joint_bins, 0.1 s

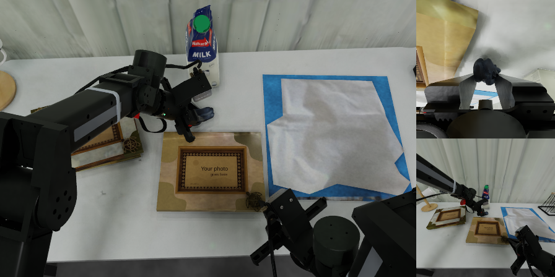R joints 19 128 18 80 -16 -9, 322 -96 58, 69 54 -48, -62 79 0, 0. L joints -13 155 115 -25 28 47, 543 42 24, 25 -58 -77, 91 41 -2, 26. Camera 152 -5 702, 44 3 -90, 3 -100 -2

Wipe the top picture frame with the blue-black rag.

128 129 130 127 128 129 0 128 124 128 124 128 128 0
